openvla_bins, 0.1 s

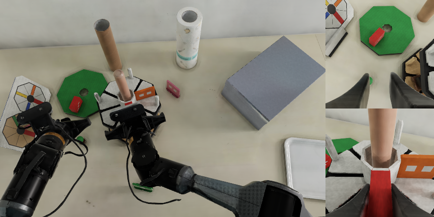R -91 10 726, -27 -52 81, 94 -31 12, 22. L -271 48 687, -17 -23 96, 91 -41 6, 23. Camera 865, -2 -39 -92

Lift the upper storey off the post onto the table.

128 128 128 128 128 128 0 128 128 128 128 128 128 55
